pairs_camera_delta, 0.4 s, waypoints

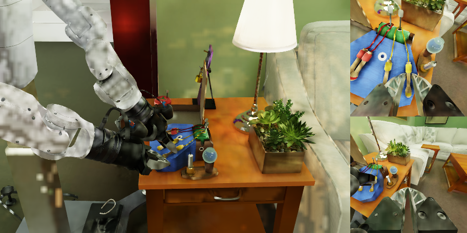R -29 126 866, 78 30 55, 39 45 -80, 7. L -8 106 1071, 55 66 50, 38 33 -86, 13. Camera 681, 0 -87 -49

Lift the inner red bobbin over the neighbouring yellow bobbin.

R: position x=+0 y=+0 z=+0 | L: position x=+1 y=-2 z=+1 rotation rx=+0.1 ry=+0.0 rz=+0.0 grip=+1
